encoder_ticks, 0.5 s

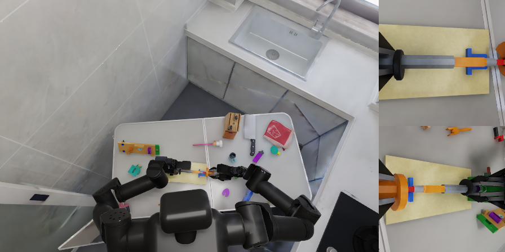R joints 12 -60 30 -114 -13 10 37, 259 -162 78, 13 72 -69, 99 -17 0, 23. L joints -29 34 -70 -117 -33 60 -71, 295 46 71, -5 -23 -97, -99 17 1, 18. Camera 76 -20 1373, 35 -2 -93, -8 -100 0
2183,1360,2389,750,1896,2157,2466,23,1719,2439,1251,713,1678,2735,1237,18

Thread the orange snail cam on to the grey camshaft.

2168,1381,2400,737,1908,2185,2467,11,1719,2441,1250,713,1675,2740,1236,3
